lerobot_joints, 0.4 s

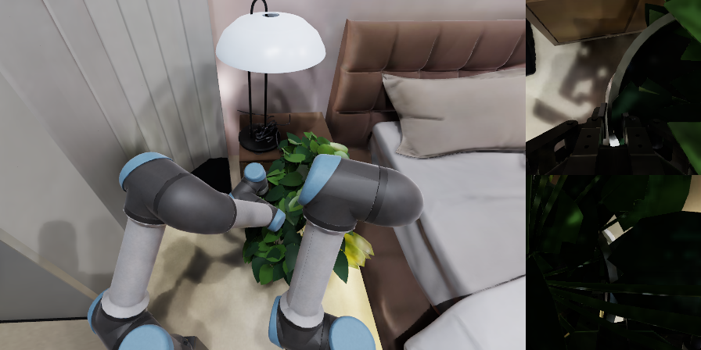R joints -202 -64 117 -147 -83 -13, 561 -296 241, 11 10 -99, -15 -98 -11, 13. L joints -220 -54 105 -157 -87 -31, 600 -62 240, 24 -14 -96, -15 -98 10, 13. Camera -105 -23 1187, 68 -3 -73, -4 -100 0
{"right_j1.pos": -201.9, "right_j2.pos": -63.8, "right_j3.pos": 116.9, "right_j4.pos": -146.6, "right_j5.pos": -82.6, "right_j6.pos": -12.8, "right_grip.pos": 15, "left_j1.pos": -220.1, "left_j2.pos": -53.9, "left_j3.pos": 105.0, "left_j4.pos": -156.9, "left_j5.pos": -87.1, "left_j6.pos": -31.5, "left_grip.pos": 15}

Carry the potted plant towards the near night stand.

{"right_j1.pos": -205.1, "right_j2.pos": -63.6, "right_j3.pos": 117.0, "right_j4.pos": -147.0, "right_j5.pos": -82.7, "right_j6.pos": -11.6, "right_grip.pos": 0, "left_j1.pos": -221.4, "left_j2.pos": -51.2, "left_j3.pos": 99.9, "left_j4.pos": -154.1, "left_j5.pos": -87.7, "left_j6.pos": -29.0, "left_grip.pos": 0}
